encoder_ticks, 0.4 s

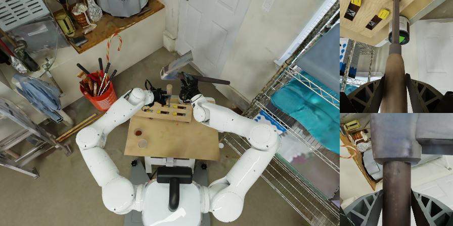R joints 31 -56 -49 -101 50 7 -39, 634 -42 390, 89 45 3, 13 -31 94, 32. L joints 7 -48 2 -78 102 -25 19, 608 27 223, 48 -69 -54, 81 59 -3, 30. Camera -31 25 1220, 45 -1 -89, 3 -100 2
2400,1413,1487,898,2613,2129,1605,32,2130,1498,2067,1160,3208,1768,2263,30

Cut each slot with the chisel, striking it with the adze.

2382,1388,1456,916,2567,2153,1591,0,2134,1496,2071,1162,3209,1764,2260,0
